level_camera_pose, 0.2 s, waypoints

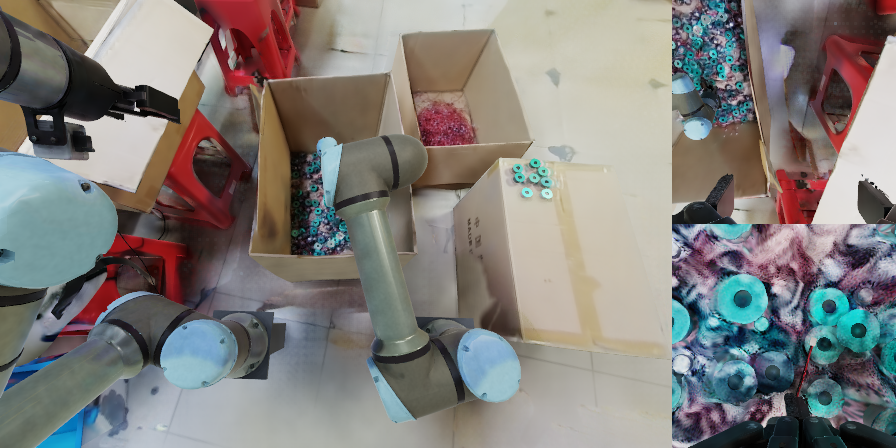R -15 1103 573, 9 100 3, 32 0 -95, 2. L -310 355 317, -1 89 45, -100 -3 5, 87. Camera 1151, -1 94 33, 100 1 0
R496776393509600503532500405002 L422589329499589545400497505087

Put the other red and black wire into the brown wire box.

R495770393509600503532500405000
